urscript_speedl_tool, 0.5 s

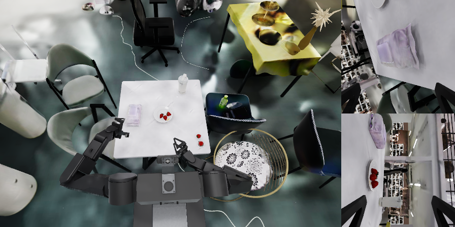R 37 1175 488, -63 -1 78, 0 -100 -1, 89. L -335 1180 617, 31 61 73, -24 79 -56, 99. Camera 1307, 1 85 52, 100 -1 0

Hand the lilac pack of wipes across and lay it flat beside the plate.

halt
